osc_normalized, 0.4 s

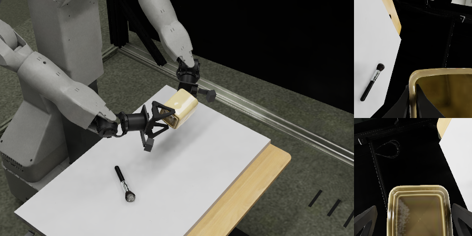R 488 -52 217, 59 79 -18, -31 2 -95, 89. L 484 44 177, 51 -84 -16, 24 -4 97, 8. Base. Camera 1333 -1146 1581, -42 57 -70, 80 59 0

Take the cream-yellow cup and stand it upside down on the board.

[-0.047, 0.086, -0.032, -0.015, 0.020, 0.016, -0.98, -0.001, 0.007, 0.001, -0.004, 0.000, 0.004, 1.00, 0.000, 0.000, 0.000]
